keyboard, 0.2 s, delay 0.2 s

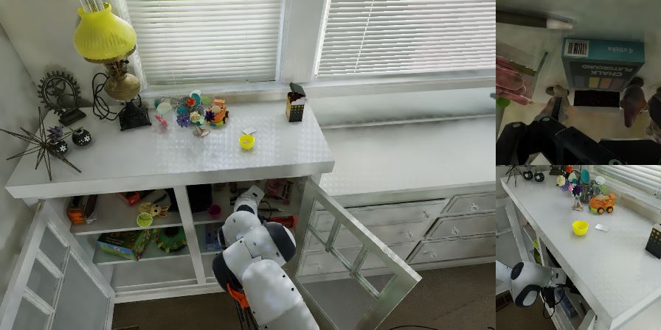R -1 1110 903, 1 63 77, -99 10 -6, 87. Camera 793, 0 71 71, 100 -1 0

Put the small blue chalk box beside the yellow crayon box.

> a1 f1 w5 x1
